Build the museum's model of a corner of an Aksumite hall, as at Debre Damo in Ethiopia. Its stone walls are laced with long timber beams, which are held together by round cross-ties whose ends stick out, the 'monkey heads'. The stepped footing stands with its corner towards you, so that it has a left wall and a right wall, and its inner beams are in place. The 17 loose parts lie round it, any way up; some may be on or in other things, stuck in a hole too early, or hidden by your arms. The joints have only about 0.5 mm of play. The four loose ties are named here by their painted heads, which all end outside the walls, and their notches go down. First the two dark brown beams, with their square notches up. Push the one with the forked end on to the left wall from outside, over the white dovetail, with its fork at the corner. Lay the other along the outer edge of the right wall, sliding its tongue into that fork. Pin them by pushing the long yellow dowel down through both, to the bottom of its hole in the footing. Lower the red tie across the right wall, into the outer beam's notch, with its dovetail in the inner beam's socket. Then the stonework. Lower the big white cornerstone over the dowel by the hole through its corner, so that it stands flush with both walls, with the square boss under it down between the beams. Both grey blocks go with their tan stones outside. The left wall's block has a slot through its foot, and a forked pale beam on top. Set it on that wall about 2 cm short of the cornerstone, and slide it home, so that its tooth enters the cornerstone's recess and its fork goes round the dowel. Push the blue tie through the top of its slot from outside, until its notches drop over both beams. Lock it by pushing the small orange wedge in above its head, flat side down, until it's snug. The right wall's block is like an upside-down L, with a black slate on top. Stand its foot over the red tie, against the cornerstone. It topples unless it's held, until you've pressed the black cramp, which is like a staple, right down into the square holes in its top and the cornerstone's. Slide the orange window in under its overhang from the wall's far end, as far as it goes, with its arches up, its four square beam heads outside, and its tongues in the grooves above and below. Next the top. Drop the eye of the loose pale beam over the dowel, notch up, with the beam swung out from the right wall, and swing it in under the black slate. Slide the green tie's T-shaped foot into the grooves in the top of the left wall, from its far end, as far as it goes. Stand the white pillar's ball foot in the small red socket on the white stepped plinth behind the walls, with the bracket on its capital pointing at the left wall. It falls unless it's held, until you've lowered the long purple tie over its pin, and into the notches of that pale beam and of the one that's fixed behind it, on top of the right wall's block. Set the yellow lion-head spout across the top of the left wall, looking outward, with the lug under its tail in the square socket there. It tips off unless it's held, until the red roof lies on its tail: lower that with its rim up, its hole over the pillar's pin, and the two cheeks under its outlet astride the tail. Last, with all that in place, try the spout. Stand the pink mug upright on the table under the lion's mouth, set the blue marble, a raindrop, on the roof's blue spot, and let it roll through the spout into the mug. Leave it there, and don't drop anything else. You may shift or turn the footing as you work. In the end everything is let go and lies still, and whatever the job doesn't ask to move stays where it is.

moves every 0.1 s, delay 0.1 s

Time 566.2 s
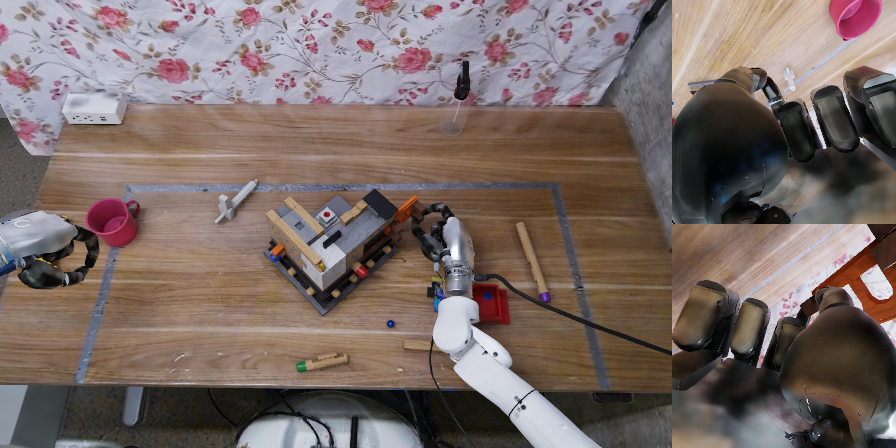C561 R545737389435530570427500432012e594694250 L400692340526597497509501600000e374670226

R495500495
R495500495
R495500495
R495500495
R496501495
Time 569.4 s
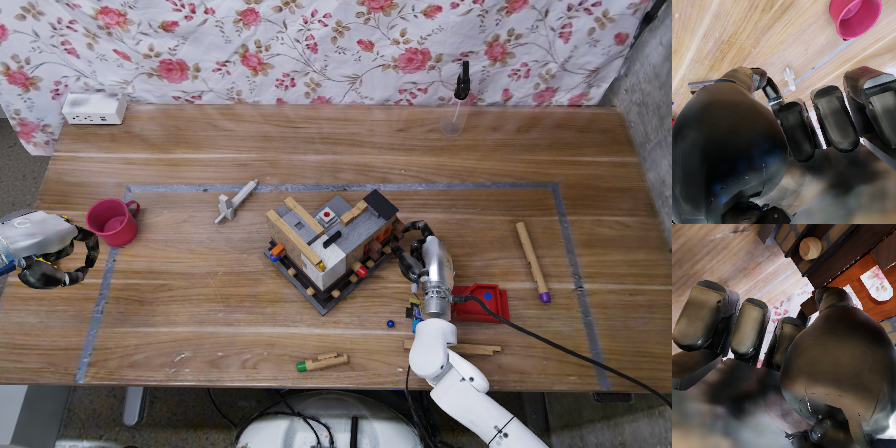C561 R534737379435530570427500432012e589700241 L400692340526597497509501600000e374670226

R496500496500498499492
R495501496
R496501497
R497501497
R498501498
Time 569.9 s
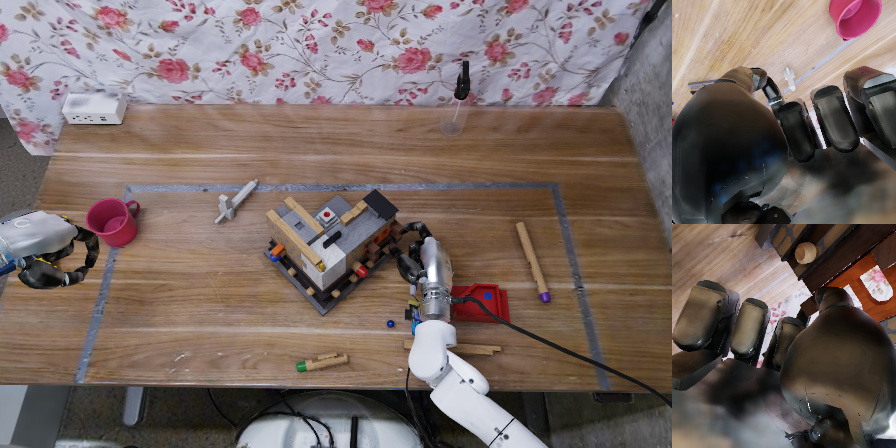C561 R533737378434530569428501431012e590700241 L400692340526597497509501600000e374670226

R498501498
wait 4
R500501500500500500515
R501500500500500500515
R501500500500500500511
R503497503
R505494502
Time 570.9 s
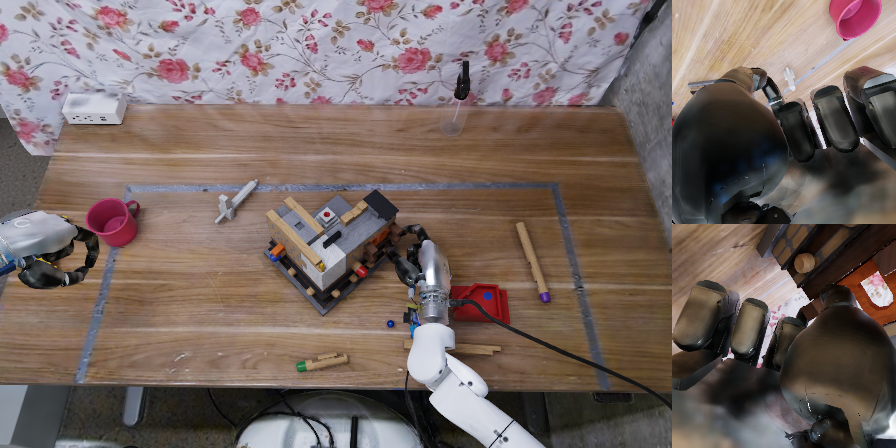C561 R532739377434531568428500430021e590700240 L400692340526597497509501600000e374670226

R507491499
R509487496
R511485494
R513483493
R514482492e511496485
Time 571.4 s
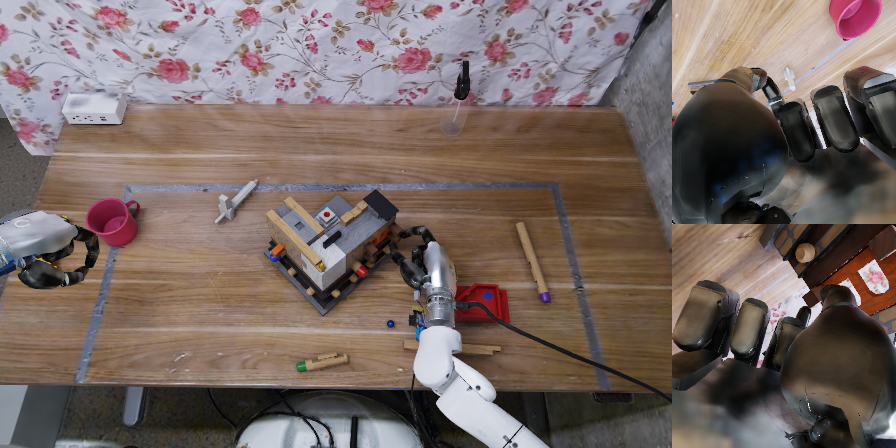C561 R535735373434531568428500430021e593698237 L400692340526597497509501600000e374670226

R510486496e505499489
R506492500
R504495502
R503495503
R502495503
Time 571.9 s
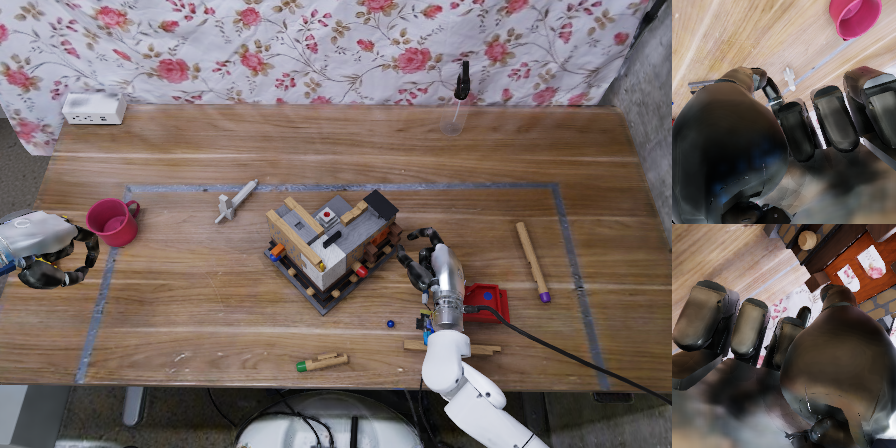C561 R537733372434531568428500430021e595698234 L400692340526597497509501600000e374670226

R502495503
R502496502
R501497502
R501498501
hold
hold
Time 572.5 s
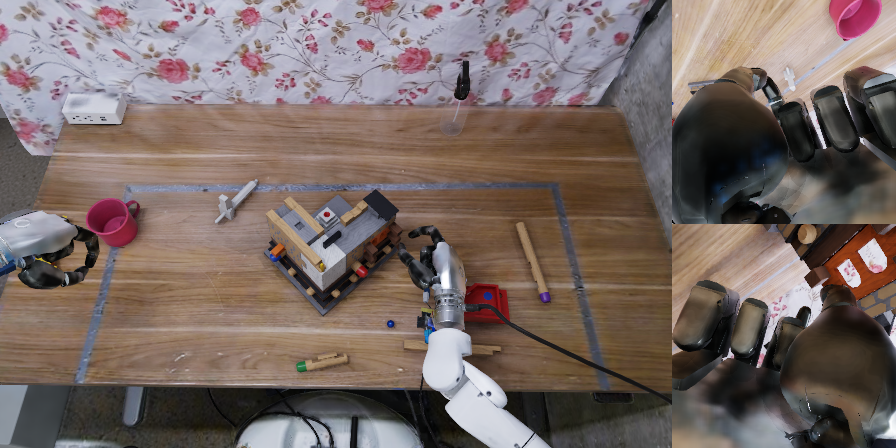C561 R537732372434531569428501431021e596697234 L400692340526597497509501600000e374670225

hold
R505489497499499499500 L515502499500500500530
R509477493 L529504498500500499530
R512470492500499499500 L540507496500501498520
R508479493 L529507496
R510479493499497497500 L529507495
R511475492497496495500 L532508496500499499500
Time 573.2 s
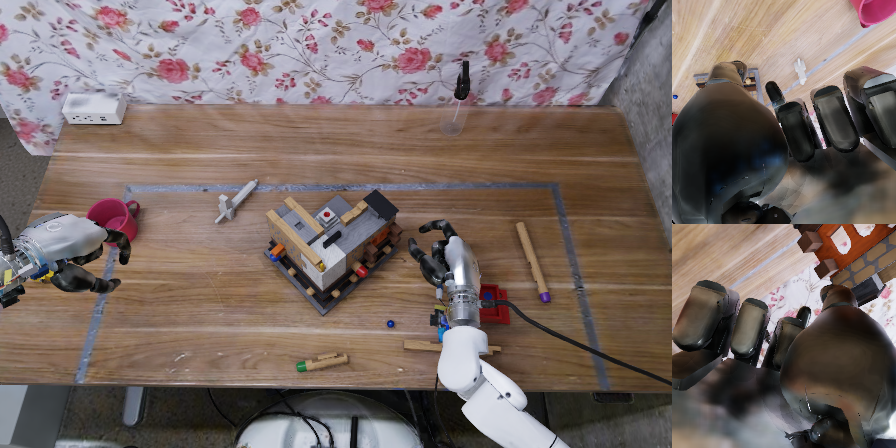C561 R542721369433533567430501429021e603691232 L414694339527596498508500600027e375673224

R515466493498496494500 L539510495
R509474495499496496500 L529508495
R511476494499496496500 L529508496499501498500
R513475492498495495500 L532509497
R517468492498495493500 L539510496
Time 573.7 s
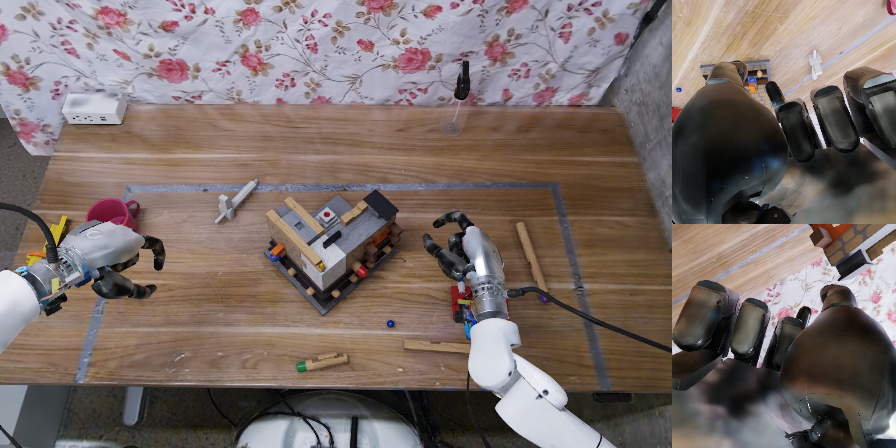C561 R548708366431541560436505424021e613679230 L429698337529596497508500600027e377676223

R512476494499497495500 L529506497
R513476494499496494500 L529506497
R515477491497494493500 L532506499501500499500
R520468491498494492500e513469485 L539506497
R514476494499496494500e505489485 L528503499
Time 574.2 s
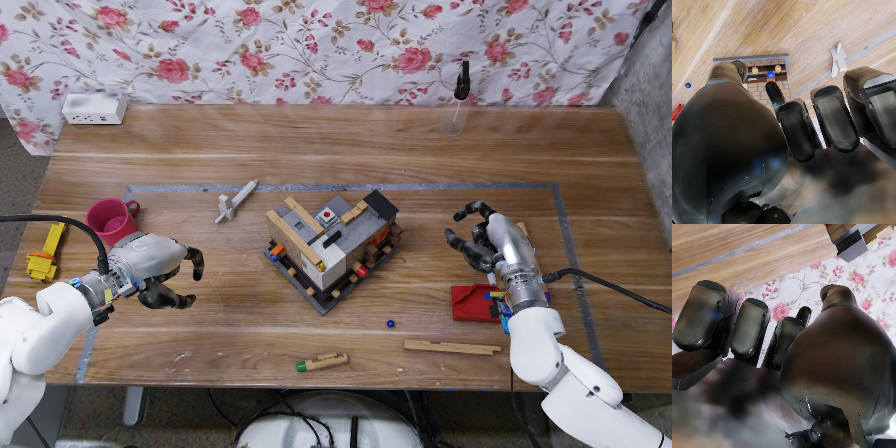C561 R554695362431551552444508418021e621664226 L444703335530595496508501600027e378678224

R517480493498496494500 L528503500
R519480490497494493500 L532505501501500499500
R524473491498493491500e503490481 L539506498
R520481495498496493500e500500486 L528502500
R521484495498497494500 L528502500502501499500
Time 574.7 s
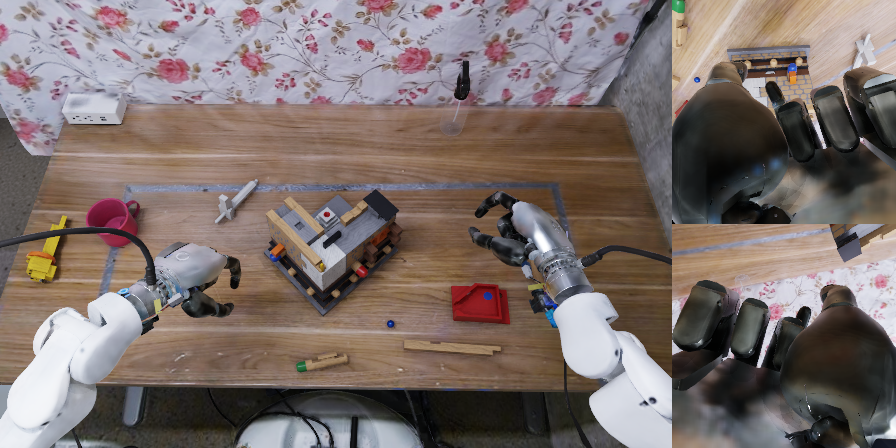C561 R562684357434561543454511412021e623658219 L459708333531595496508502600027e380680228

R521487491497494493500 L531505502
R525484491498493491500 L539508498501501498500
R520489495499496494500 L529502500
R519492495498497494500 L529502501
R520496492497495492500 L531505502
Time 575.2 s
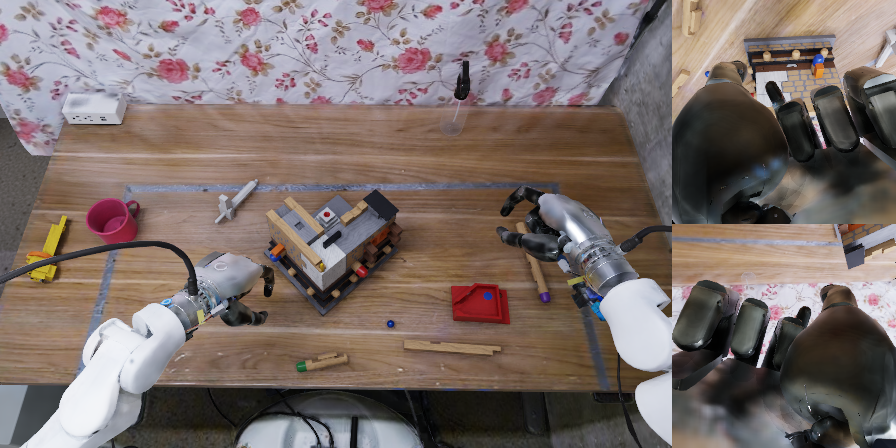C561 R569679353438571532465511407021e624657215 L472713332531595497507501600027e384685234

R524494491497494491500e500502496 L539507499
R519496494498496494500e499504498 L530502501
R518497496498496495500 L530502501501501497500
R519501493497494493500 L532506502
R523502492497493491500 L538510500e522516516
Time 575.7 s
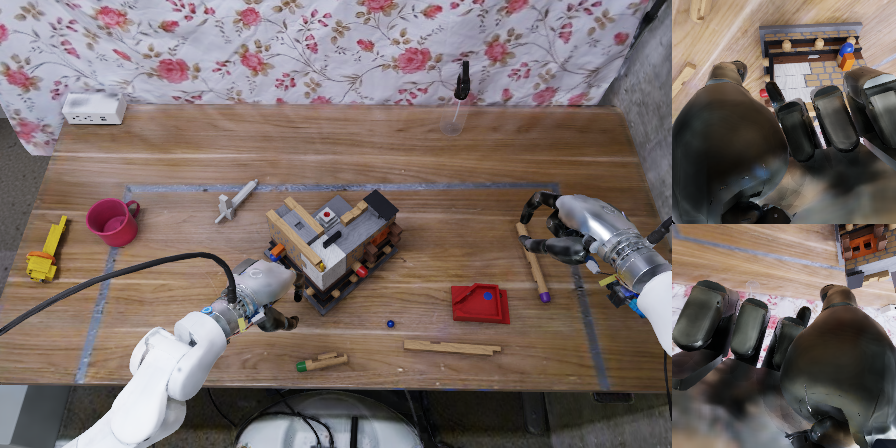C561 R578678348445580522477511403021e624656213 L486718331532595497508500600027e391692240

R517502494498496494500 L529505500e516511514
R517505495498496494500 L528504501
R518510492497494492500 L531508502501500498500
R522512491496493491500e500502504 L539512499
R516508494497496494500e499504504 L528506501
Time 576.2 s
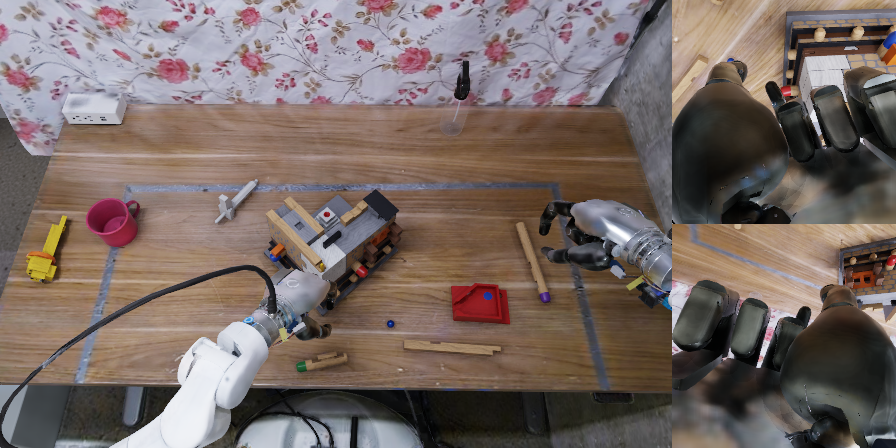C561 R586681344455588512490508401021e624654214 L501725329534594497508501600027e401698243

R514509496498496494500 L528506501
R515514494497494492500 L531509502
R518518492496493491500 L538513499
R514514494497496494500 L528507500
R511513496497496494500 L527507501500500498500
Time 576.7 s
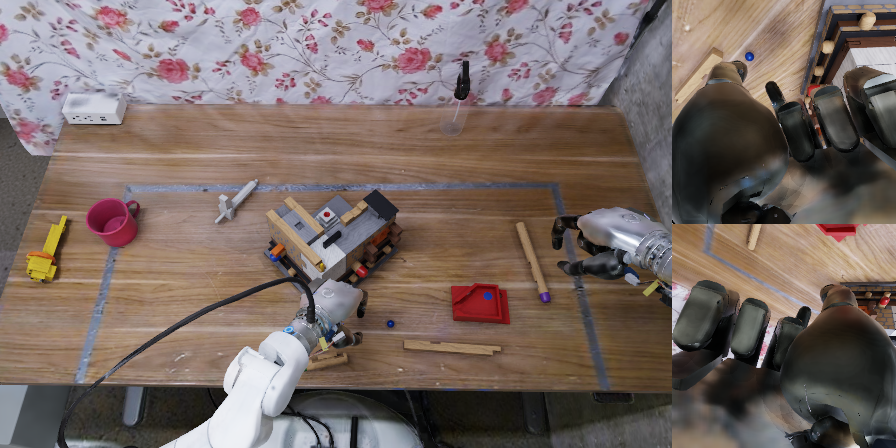C561 R592687341465593505500505400021e624653216 L514731327534594496508501600027e413704245

R510515495497494493500e500501509 L530510503
R511517495496493491500e500501510 L536515499
R508512497497495494500 L528509500
R504504500499498498500 L527509501501501498500
R502502500 L529512503
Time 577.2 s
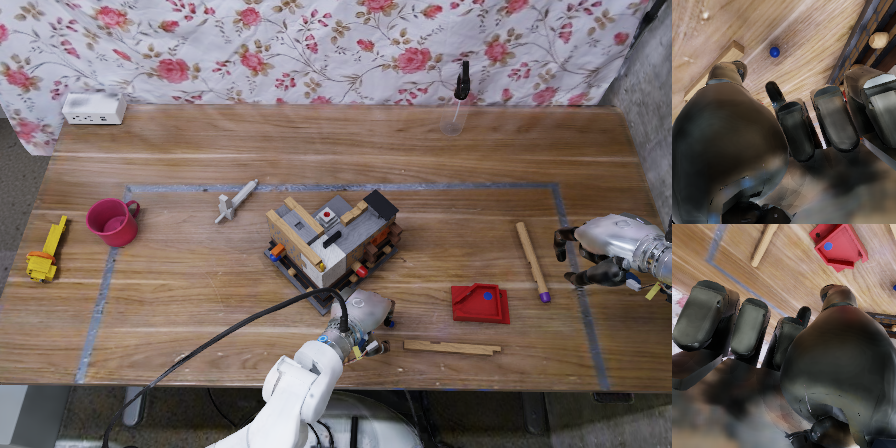C561 R595692339475597498509500400021e625653219 L527738327536593497508500600027e423707245

R501501500 L532516500
Re498509502 L526511500
Re498511502 L521508502
L517508503
L515508502
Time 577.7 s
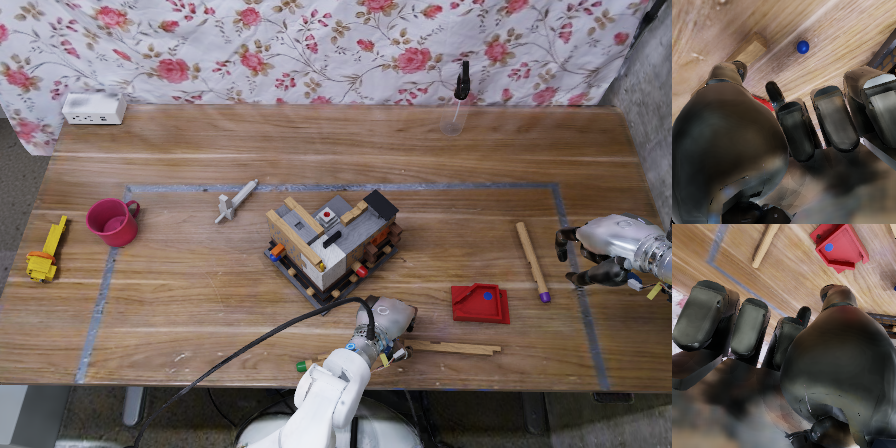C561 R596692339474597498508500400021e624655219 L538746325536593496508501600027e431709245

L513506502
L511504503
Re498511502 L509503503
Re497512503 L508502503
L507501503
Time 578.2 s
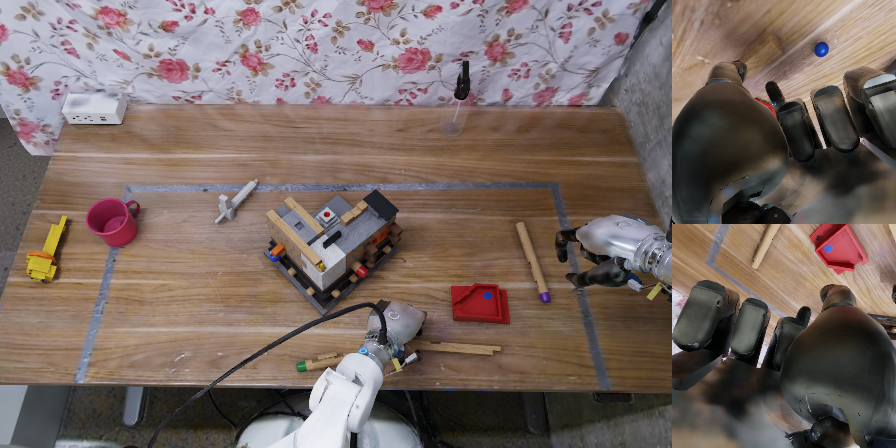C561 R596692339474597498508500400021e624656220 L542750325536593496508501600027e435709245

L507501502
L507501503501500499500
L506500503
L504499502
Re498506502 L502498501
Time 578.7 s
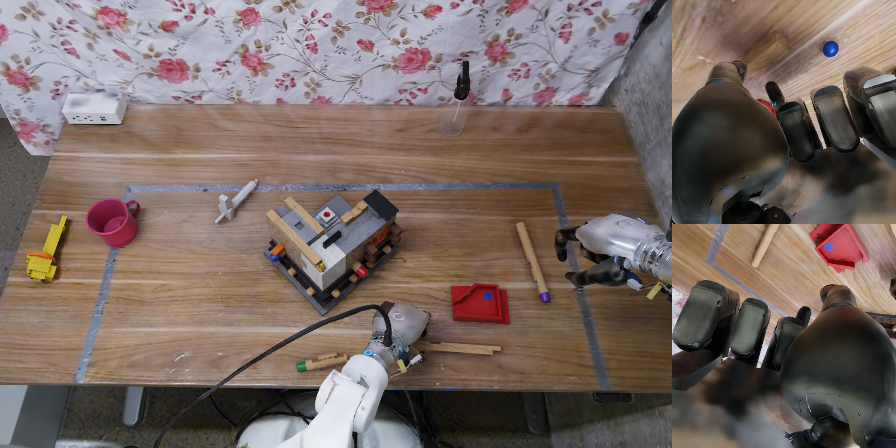C561 R596692339474597498509500400021e624658220 L544752325537593497508500600027e437709245

Re499506501 L502497501
L502497501
L501497501
L501498502
L500498502
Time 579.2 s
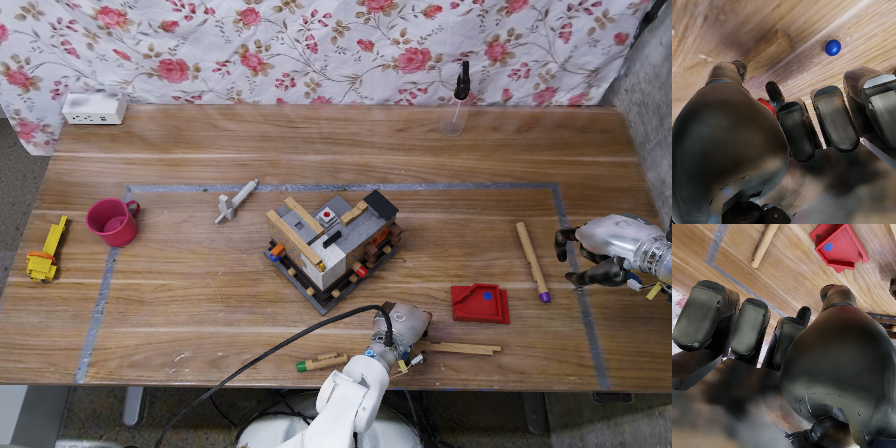C561 R596692339474597498509500400021e623659220 L545751325537593497508500600027e437709245

hold
hold
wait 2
L502506500
L503511500
L504514500
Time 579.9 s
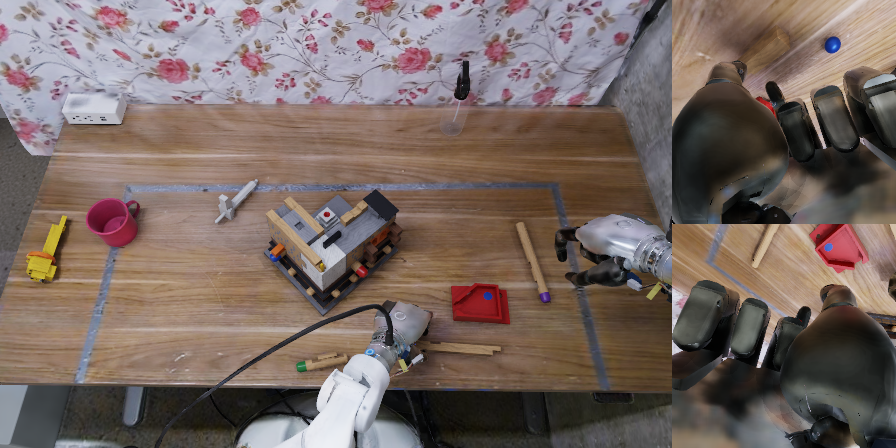C561 R596692339474597498509500400021e623659220 L545752326537593498508499600027e438709245

L503509499
L502508498
L502508497
L502510497
L503511496
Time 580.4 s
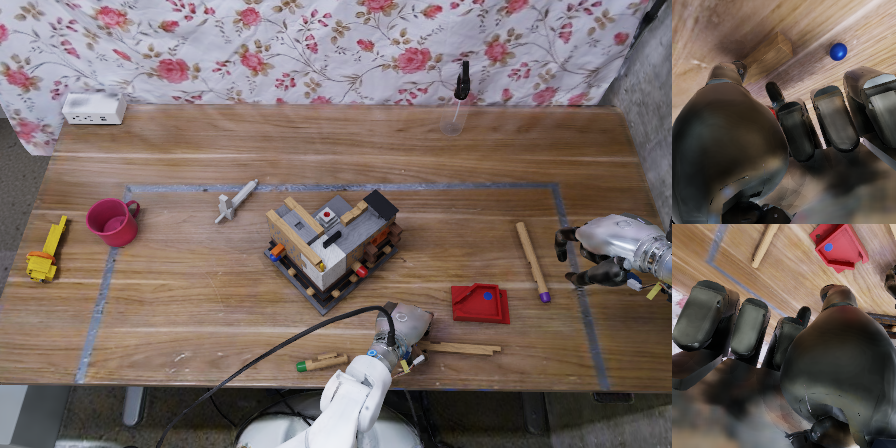C561 R596692339474597498509500400021e623659220 L546756327537593498508499600027e439709245

L503511496
L502509495
L501507495
L501505495
L501504495
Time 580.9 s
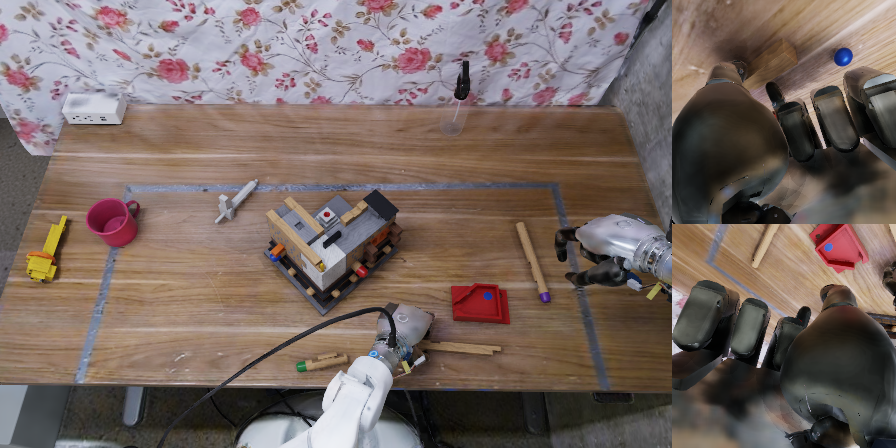C561 R596692339474597498509500400021e623659220 L547758327537593498508499600027e440709245

L501504495
L500504495
L500504495
L500503497
L500503497
L500503497
L500502497
L500502498
L500502498
L500502498
L500502498
L500502498
L500502499
L500502499
L500502498
L500502498
L500502499
L500502499
L500502498499500500471
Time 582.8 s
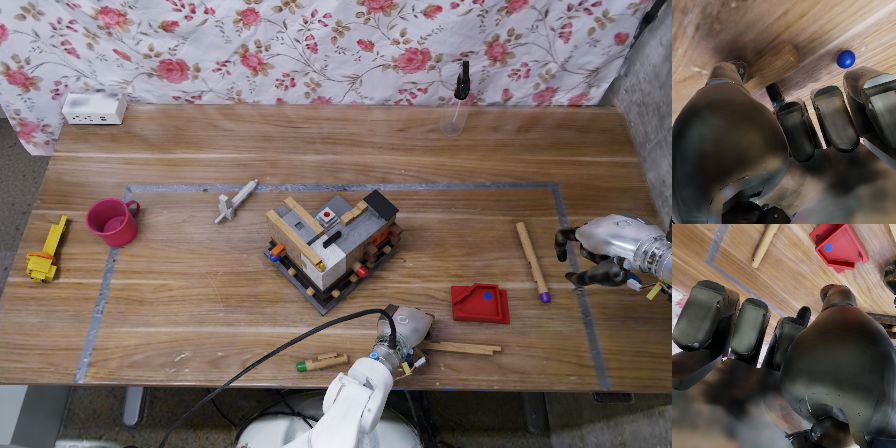C561 R596692339474597498509500400021e623659220 L547758327537593498508499600027e440709244

L500503498499500500471
L497500502500499500489
L497500502501499500489
L497500502501499500489
L498500503
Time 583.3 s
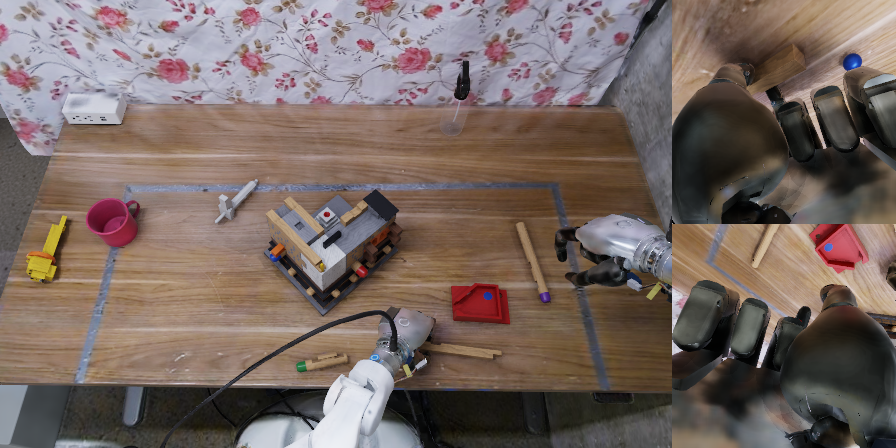C561 R596692339474597498509500400021e623659220 L548758325538593497508500600015e440709244

L498500503
L497500503
L497500503
L498500503
L498500503
L498500503
L498500502
L498500502
L498500502
L498500502
L498500502
L498500502
L498500502
L498500502
L498490502
L499480502
L502471502
L506465503
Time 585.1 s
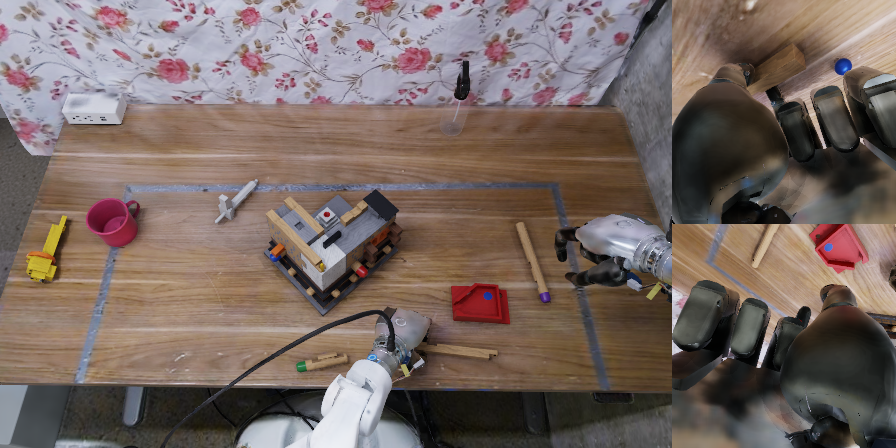C561 R596692339474597498509500400021e623659220 L546756324536593496507502600015e439709244

L505472506
L505482506
L504489505
L504490505
L504490505
L504490505
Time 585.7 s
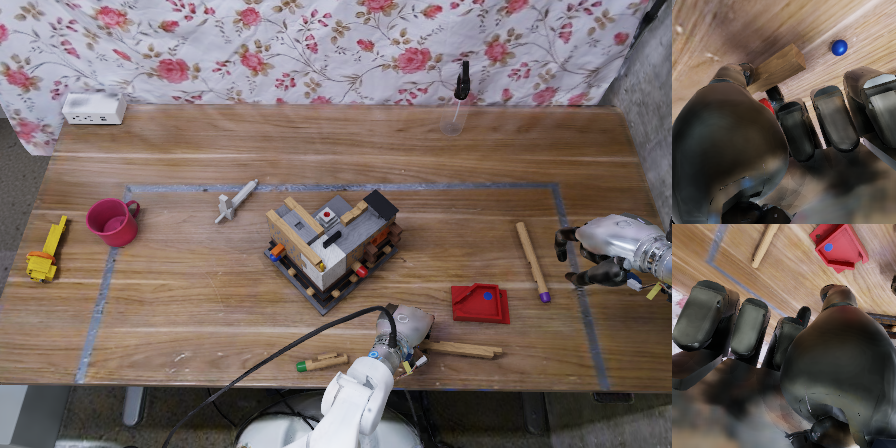C561 R596692339474597498509500400021e623659220 L546751324537593496507501600015e439709245

L504492504
L503494502
L502496501
L501498500
hold
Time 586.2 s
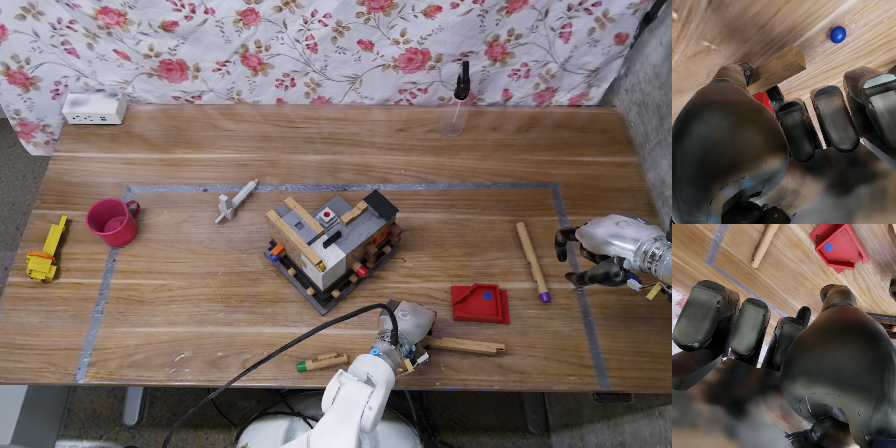C561 R596692339474597498509500400021e623659221 L547749325537593497508500600015e439709246

hold
R498499500499500504506 L496486501498501498490
R496498500498501507506 L492471502496501497490
R496498501497501509500 L488462507497500496490
R498499501497501507500 L491473506499499497490
R497499501497501507500 L489475505496500494490
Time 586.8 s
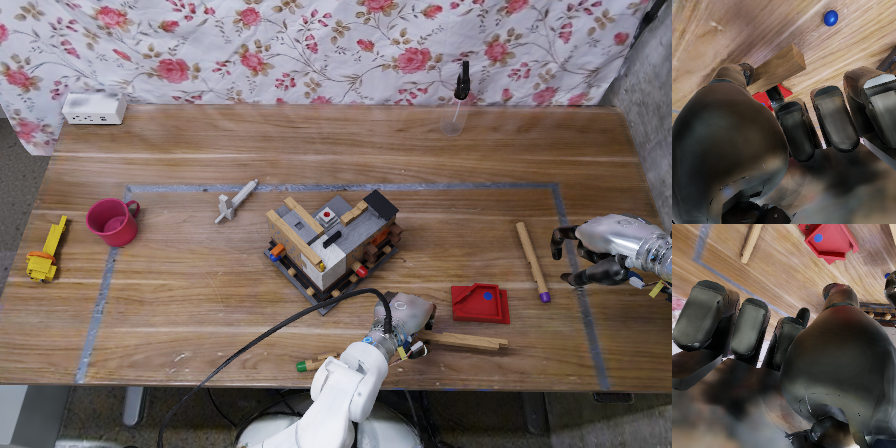C561 R593691339464593495508498400026e623660222 L545737326542591493509504600015e436708248

R493498502497501509500e498508507 L486472503492501491490
R492498502497501510500e497510507 L481466509493500490490
R489498503497501511500 L481467508492500490490
R487498503496501512500 L480468506491500489490
R489499503496501510500 L482473505492499491490
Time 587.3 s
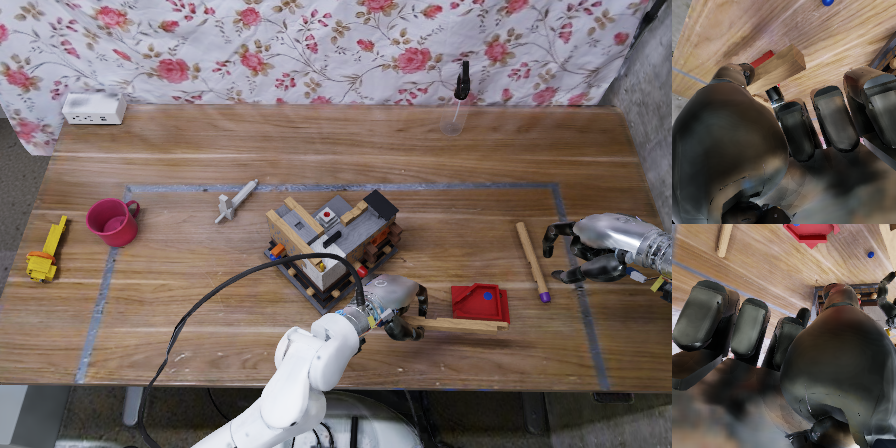C561 R588690340448585491508494401026e622662225 L539721328556580478514517598015e431707250

R488500504496501510500 L481475505491500490490
R485499504495501512500 L481475501488501488490
R489500503496501509500e497509508 L481482505492499491490
R487500504496500510500e496510509 L482482504491499490490
R481499505496500513500 L481479501488501487490
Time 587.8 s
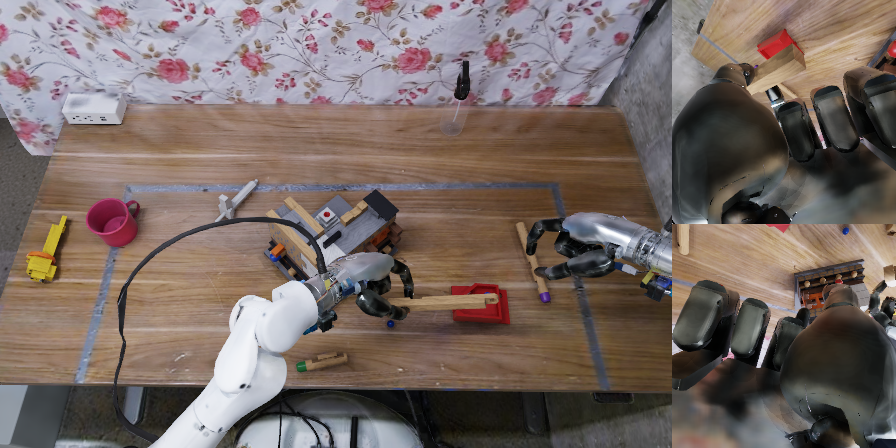C561 R581689341434574486510490401026e622664228 L532708329569564465520530593015e428706252

R487501504496500509500 L484485504492500491490
R486501504496500509500 L483487505491499491490
R480499506495500512500 L483483501487501487490
R474499506493499515500 L477480506486500485490
R473499507493499515500 L476482506486500485490
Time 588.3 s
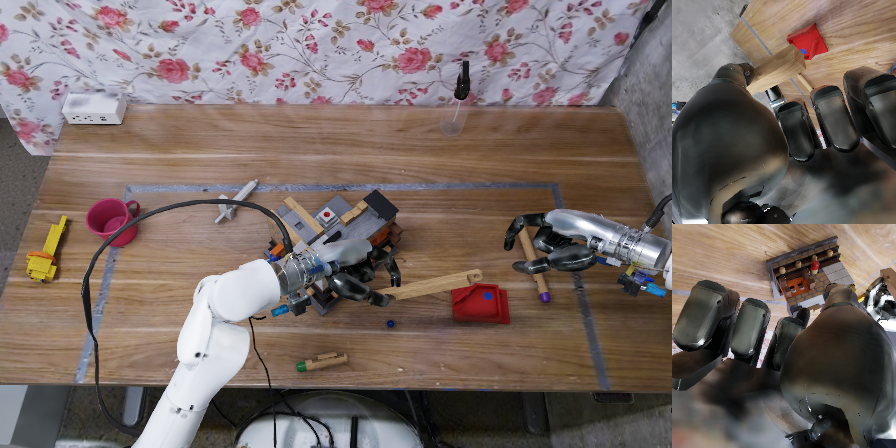C561 R571689343421557480514484402026e619668233 L523696331579540454529541586015e428706252

R473498507493499515500 L477485505485500485490e495499500
R472497507492498514500 L478486506485500485490e492498501
R471495507492497514500 L476491507486500486490
R471493507492497514500 L476490508487500486490
R470493506492497514500 L478491507486501485490
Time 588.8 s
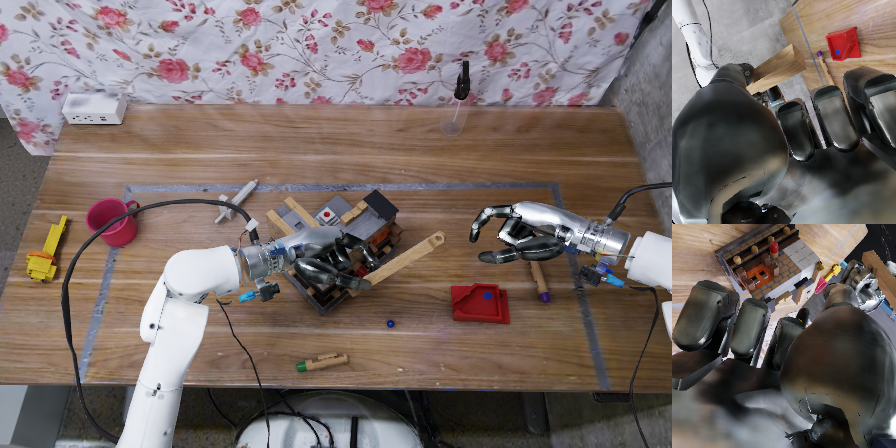C561 R557686346410533471522477405026e615674241 L513688334584506446544551574015e427706252

R470493506492497514500 L480493506485501484490e493499499
R469492506491497513500e490507517 L480495506486500484490e490499498
R469491506491496513500e490506517 L479501507486500487490
R468491505491496512500 L480503506486501486490
R467492505490495512500 L482503504485501485490
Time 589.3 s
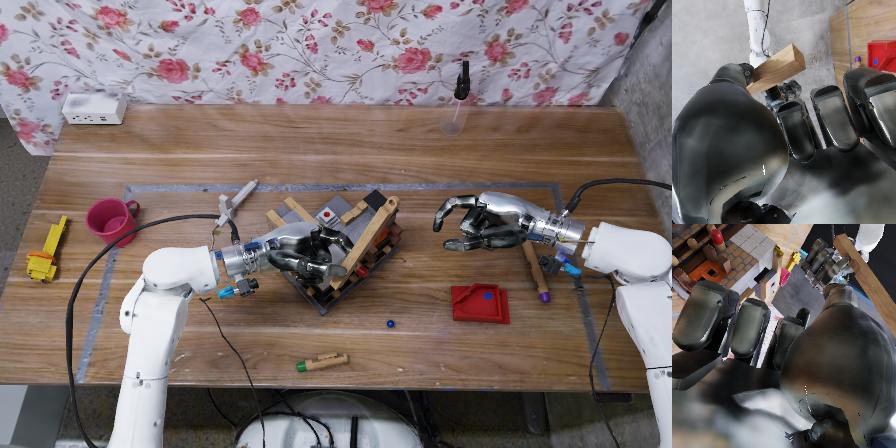C561 R541682349408507462535470411026e609679249 L504683336579471446560553560015e426706252

R467492504490494512500 L484505504485501485490e495501494
R467492504490494512500 L485507503485501484490e493501493
R466494503490494511500 L487514502485501486490
R465495502490494511500 L490514501484501486490
R466497500490494509500 L495510499490501491490
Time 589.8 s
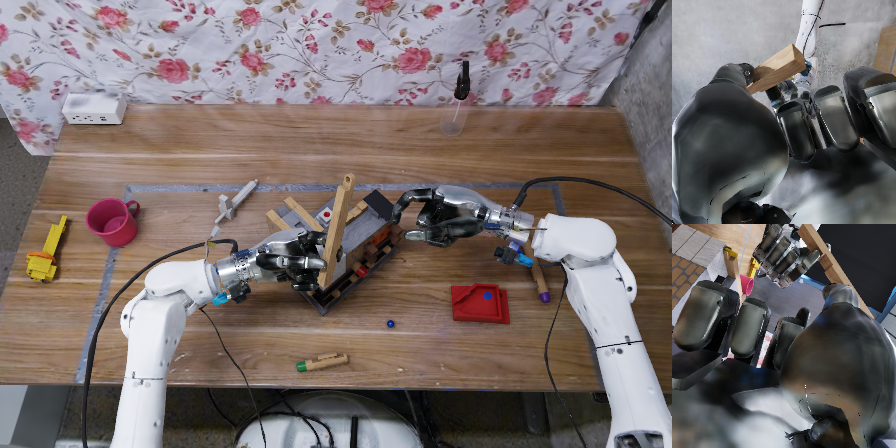C561 R524678351413481454550465421026e601684258 L498683338566440455575548546015e426706251

R470499499491495507500e488503512 L498508498495500497490e492500495
R476499500493496506500e492500510 L499505498e487498497
R481501500495498503500 L499509497
R484502499497499502500 L499508497
R487501498498499502500 L499506498
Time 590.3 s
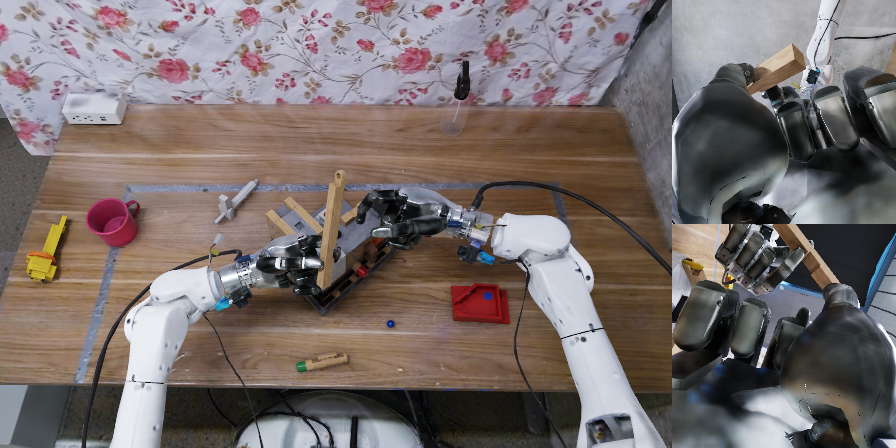C561 R513677351418469451558462428026e596686263 L498684338564437457576547544015e425706250

R489500498 L500504499
R491500499498499501500 L500502499e490498500
R492500499 Le488497500
R492500499 L500504499
R493500499499499501500
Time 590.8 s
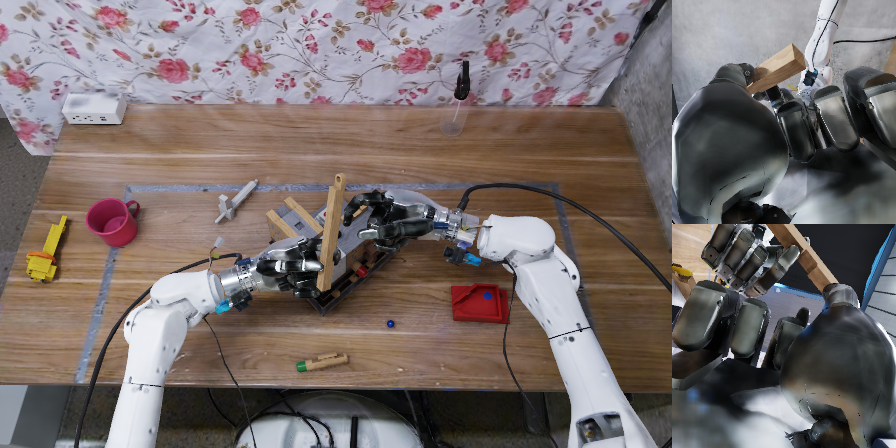C561 R508677350420467450560462429026e594687263 L497685338564436457576548544015e423706250

R493500499
R496501500
hold
hold
hold
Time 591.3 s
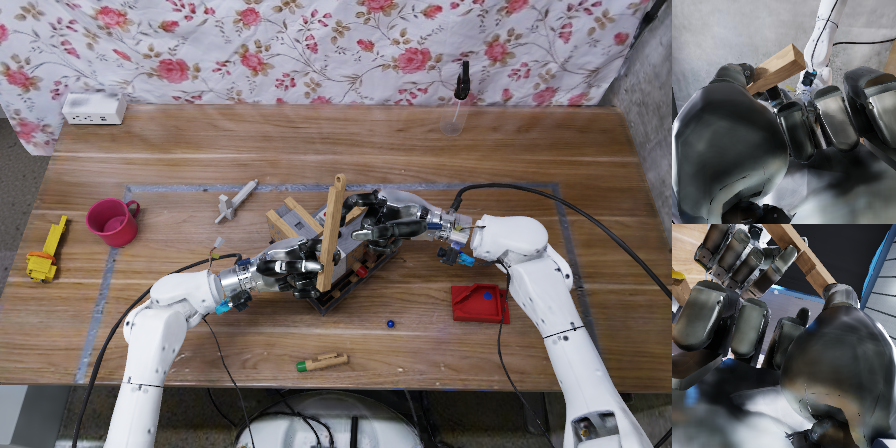C561 R506677349421466449561462430026e593688263 L497685338564436458576548544015e422706250

hold
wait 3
R495497495499501500500
R491494492499502499500
R490492489
R495494493
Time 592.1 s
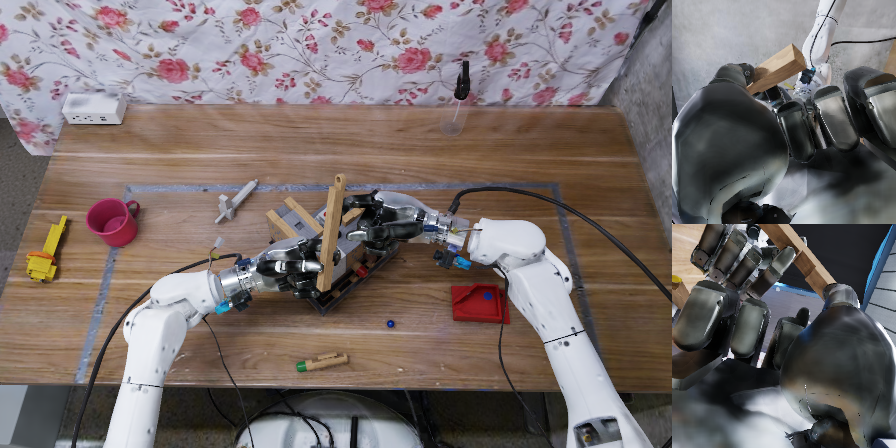C561 R504676348419466452559461429026e594688262 L497685338564436458576548544015e422706250

R495496494
R495497495
R494496494
R494496495500501500500
R494496495
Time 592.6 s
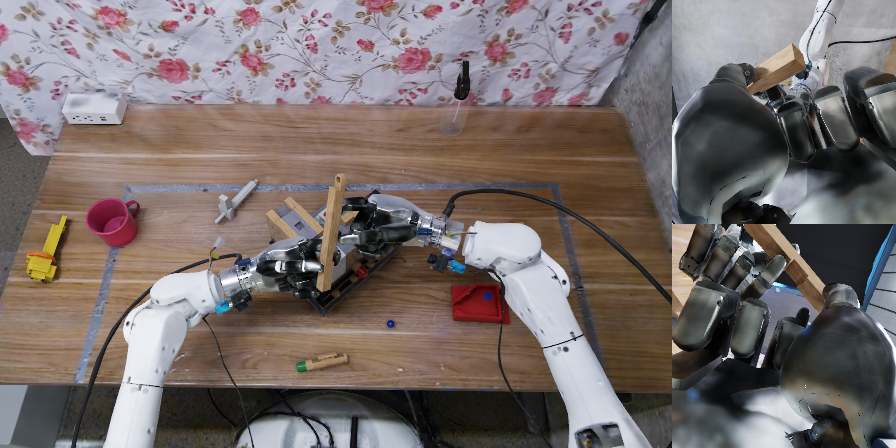C561 R501675346419466452558461429026e594689260 L497685338564436458576548544015e422706250

R495496494
R497497496
R499498498
hold
hold
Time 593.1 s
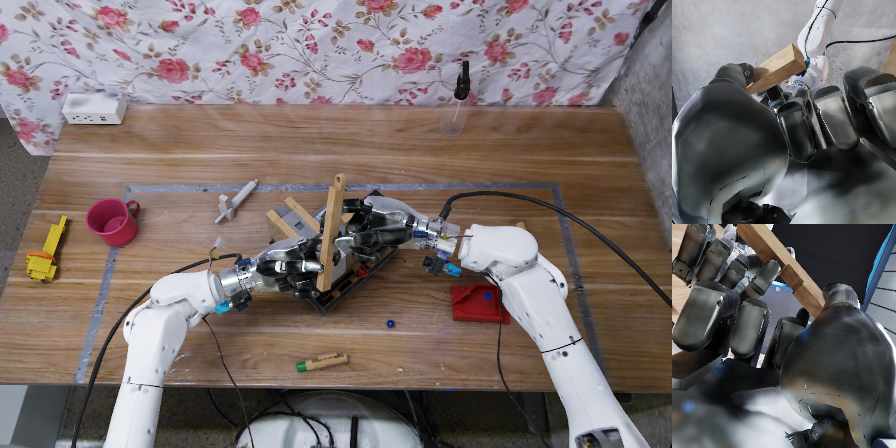C561 R499674345419466452558461429026e595689259 L497685338564436458576548544015e422706250

hold
hold
hold
R500500500501500500473
R500500500501500500473
R500500500500500500490
R500500500500500500490
R500500500500500500490
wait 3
L500500500500500500519
L500500500500500500519
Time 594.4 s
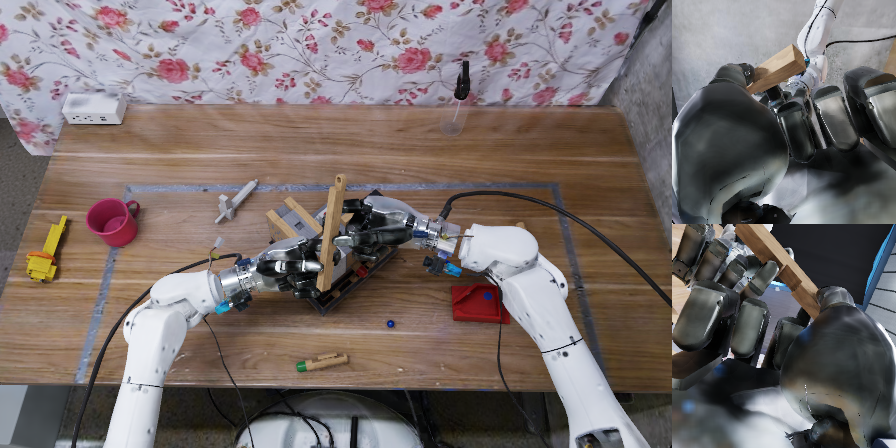C561 R499674345419466452558461429014e595689259 L497685338564436458576548544015e422706250

L500500500500500500513
hold
hold
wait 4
L496503502
L493506504
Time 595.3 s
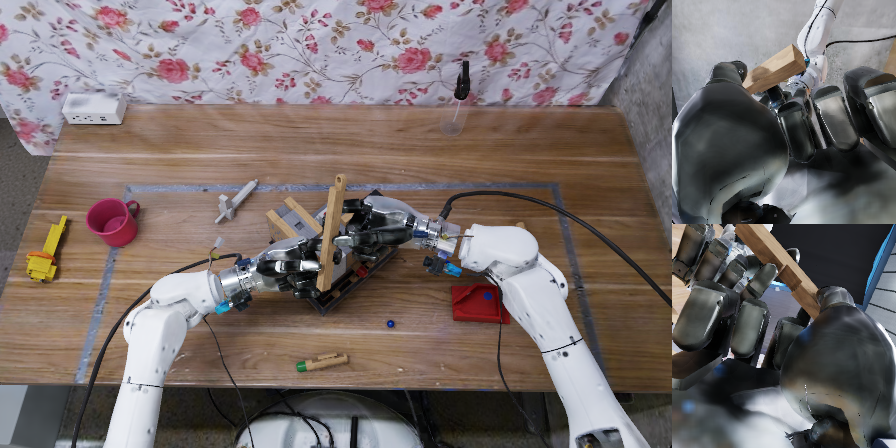C561 R499674345419466452558461429014e595689259 L497685337564436457577548543027e422706250

L491508507
L492506507
L493502507e490494509
L494501507e489494509
L495504506
